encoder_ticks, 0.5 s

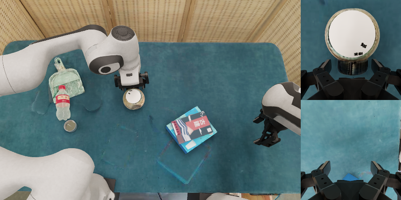R joints -14 -15 -6 -161 7 132 28, 299 -338 124, -17 18 -97, -97 12 20, 80. L joints -106 -80 99 -134 82 103 62, 449 158 39, -10 -4 -99, -25 97 -2, 80. Camera 79 35 871, 36 4 -93, 14 -99 1
1891,1876,1974,221,2122,3554,2364,80,837,1141,3170,522,2984,3214,2755,80

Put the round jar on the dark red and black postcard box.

1891,1876,1974,221,2122,3554,2364,80,836,1159,3171,515,2984,3221,2741,80
